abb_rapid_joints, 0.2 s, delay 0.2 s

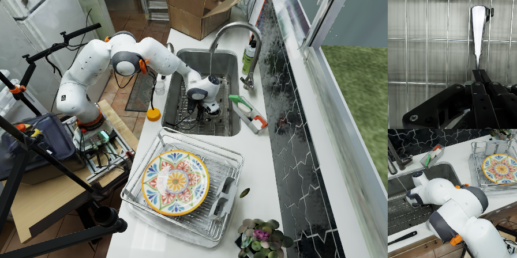R joints -29 46 1 -98 4 130 12, 278 531 -201, -16 -18 -97, -72 69 -1, 5. Camera 889 0 849, -44 36 -82, 64 77 -1
MoveAbsJ [-29.1,45.7,0.7,-97.8,3.5,130.4,11.7], vmax, fine, tool0;
g_MoveTo 4.9;

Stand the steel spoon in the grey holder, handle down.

MoveAbsJ [-28.3,38.2,0.0,-102.6,2.7,128.9,14.3], vmax, fine, tool0;
g_MoveTo 0.0;
